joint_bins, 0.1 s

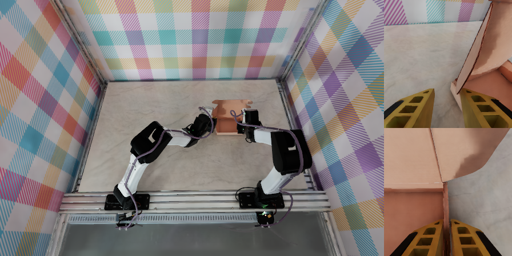R joints 6 96 40 7 4 5, 391 -276 33, 65 -1 -76, -1 -100 0, 6. L joints -48 128 73 30 -16 -17, 424 -98 62, 78 -46 -42, -43 -89 15, 32. Camera -162 0 963, 50 0 -86, -1 -100 -1

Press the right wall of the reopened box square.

128 128 128 128 128 128 8 130 128 128 128 130 129 90
